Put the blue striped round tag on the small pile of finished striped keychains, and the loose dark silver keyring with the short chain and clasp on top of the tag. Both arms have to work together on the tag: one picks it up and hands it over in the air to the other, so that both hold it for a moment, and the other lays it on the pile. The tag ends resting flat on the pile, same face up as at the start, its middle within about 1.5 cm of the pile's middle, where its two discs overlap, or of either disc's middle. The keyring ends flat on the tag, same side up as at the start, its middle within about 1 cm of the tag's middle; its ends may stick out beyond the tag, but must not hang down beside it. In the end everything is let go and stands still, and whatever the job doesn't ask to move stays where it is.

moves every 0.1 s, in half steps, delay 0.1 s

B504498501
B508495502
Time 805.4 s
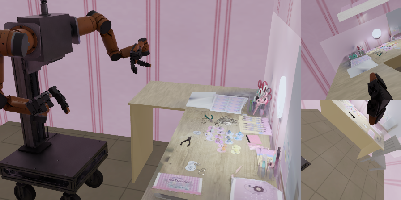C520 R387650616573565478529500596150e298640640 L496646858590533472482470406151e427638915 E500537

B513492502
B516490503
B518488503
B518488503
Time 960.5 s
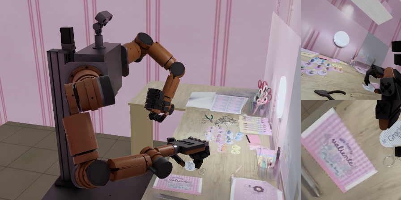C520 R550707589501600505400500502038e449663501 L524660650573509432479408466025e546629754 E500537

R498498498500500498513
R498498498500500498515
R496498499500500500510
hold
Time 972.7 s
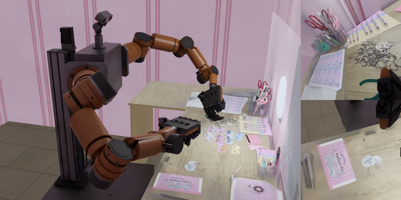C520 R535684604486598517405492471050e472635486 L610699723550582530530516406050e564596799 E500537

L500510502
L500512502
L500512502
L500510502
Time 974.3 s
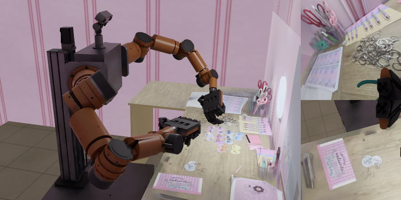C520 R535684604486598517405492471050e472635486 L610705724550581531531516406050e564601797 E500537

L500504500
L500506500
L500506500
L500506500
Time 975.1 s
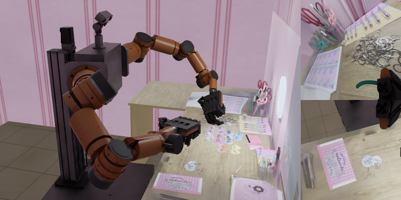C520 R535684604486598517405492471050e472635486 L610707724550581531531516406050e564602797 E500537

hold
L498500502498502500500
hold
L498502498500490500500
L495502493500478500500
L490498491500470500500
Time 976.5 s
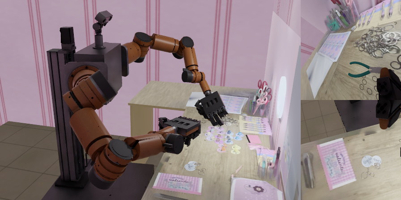C520 R535684604486598517405492471050e472635486 L607708721530582549571515431050e564595798 E500537

L491498493500482502500
L495498495500484500500
L495498495500484500500
L493498495500484500500
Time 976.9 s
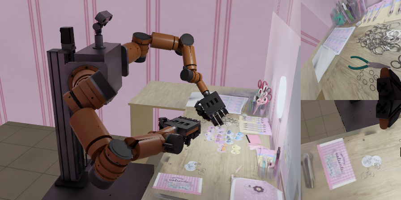C520 R535684604486598517405492471050e472635486 L605707720523582553580515442050e563589789 E500537

L493500495500486500500
L495500497500492502500
L496500499500492502500
L496500499500488500500
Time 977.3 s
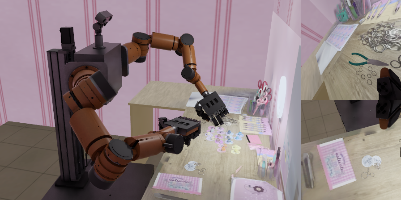C520 R535684604486598517405492471050e472635486 L604707719518581555585516449050e563589787 E500537

L493500497498488500500
L493500497498488500500
L496500499500488500500
L496500499500492500500
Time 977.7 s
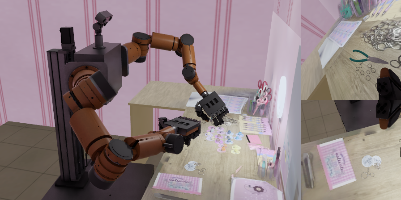C520 R535684604486598517405492471050e472635486 L603707719513582556589515457050e563589785 E500537

L496500499500492500500
L496500499500488500500
L495500497500486500500
L493500497500488500500
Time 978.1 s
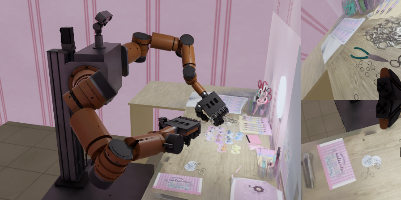C520 R535684604486598517405492471050e472635486 L602707719509581557592515464050e562590783 E500537

L493500497500488502500
L496500499500492502500
hold
hold
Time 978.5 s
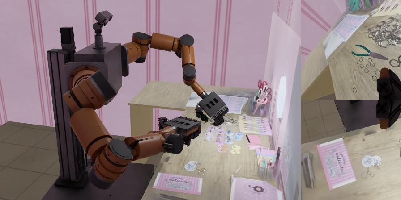C520 R535684604486598517405492471050e472635486 L602707719505582557594515471050e562590781 E500537

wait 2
L500486500
L500470500
R498496500e502488502 L502472502500516498500e503480530
Re502502498 L505484503500530498500e507498556
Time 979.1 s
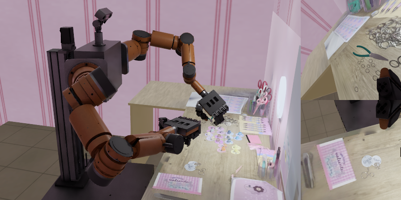C520 R535683604486598517405492471051e472633487 L602704718506582558594515468051e562587782 E500537

R500508500 L506496509500532498500
R500510500 L508498509498534498500
R500508500 L508502511498534498500
R500504500 L508502511500532498500
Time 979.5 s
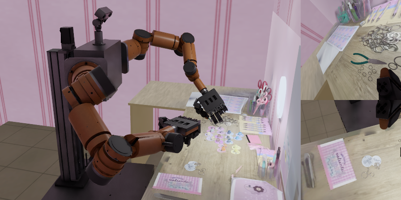C520 R535683603486598517405492471050e471632487 L603703719522582553582514445051e564589794 E500537

L506502509500532498500e498532557
L508502509498534498500
L506506511500530498500
L504508510501526496500e497524529
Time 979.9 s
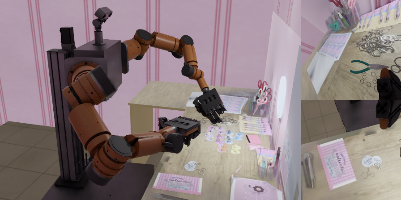C520 R535683603486598517405491471050e471632487 L604703720533583545568512428050e564595805 E500537

L501510508501522496500
L503510506502512498500
L503508504
L500504500e503484479
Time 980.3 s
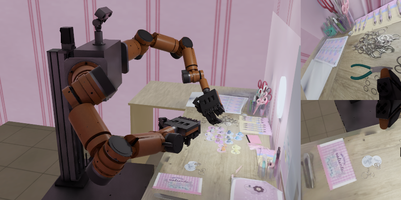C520 R535683603486598517405492471050e471632487 L604704721540582541559512420050e563598808 E500537

L500504500e504480473
L502502500
L500504500
hold
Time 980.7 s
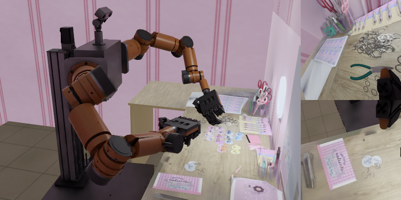C520 R535683604486598517405491471050e471632487 L604706721540582541559511420050e564596804 E500537

L500502500e501490484
L500504500e501488480
L500504500
L500504500
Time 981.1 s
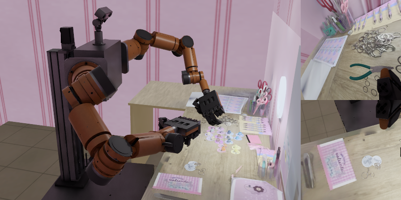C520 R535683604486598517405491471050e471632487 L604706721540582541559511420050e564595802 E500537

L500504500
L500504500
L500504500
hold
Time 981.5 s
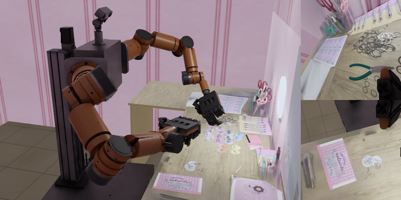C520 R535683604486598517405491471050e471632487 L604707721540582541559511420050e564595802 E500537

hold
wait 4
L494500499500486500500
L489500496500472500500
L480500491497468505500e500468451
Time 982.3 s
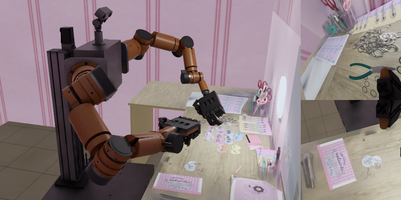C520 R535683604486598517405491471050e471632487 L605708722538581544565511425050e564595801 E500537

L485498492498472502500e499468445
L491496497500484500500
L489498496500486502500
L491500497500482500500
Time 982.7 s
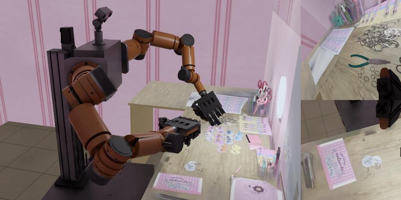C520 R535683604486598517405491471050e471632487 L602708721528582550577511437050e564590793 E500537

L491498495500482500500
L493498497500488500500e500504500
L494498499500490500500e502508510
L492502501498486502500
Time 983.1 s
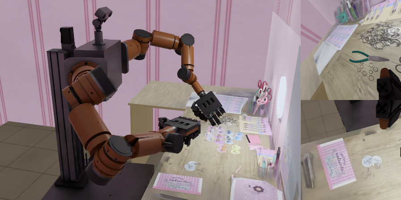C520 R535683603486598517405491471050e471632487 L600707720523582553584511446050e564589788 E500537

L491500497498488502500
L492500499500490500500
L494500499500492500500
L494500499500492500500e501506504
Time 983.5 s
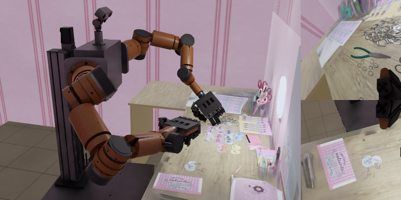C520 R535683603486598517405492471050e471632487 L599708720518582554588511454050e563590787 E500537

L496498499500492500500e501508506
L494500499500492502500
L494500499500494500500
L494500499500492500500
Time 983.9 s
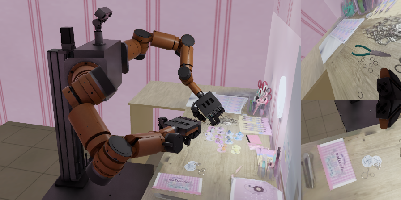C520 R535683603486598517405492471050e471632487 L598707720515582555590511459050e564590786 E500537

L494500501500492500500
L496498499500494500500e500506500
L496500499500494500500
L494500501498492500500
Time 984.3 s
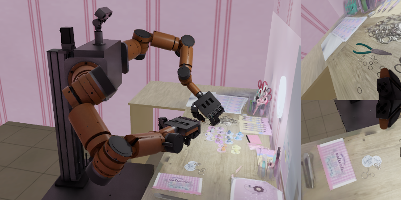C520 R535683603486598517405491471050e471632487 L597707720512582556592511464050e563591785 E500537

L496500501
hold
hold
hold
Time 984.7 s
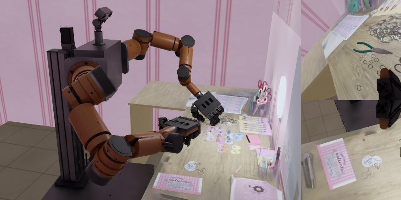C520 R535683603486598517405491471050e471632487 L596707720511582556593511466050e563592784 E500537

hold
L488500498502494502500
L477500494502490502500
L474500492500492500500
L475500496500492500500
L475500498
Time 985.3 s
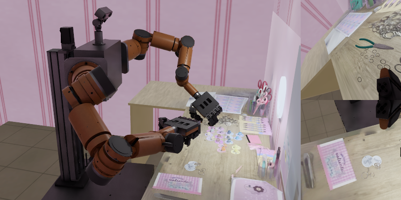C520 R535683603486598517405491471050e471632487 L592708719507582557595512472050e563592781 E500537

L475500498e503514508
L474500500e504516513
L474502502
L474500500
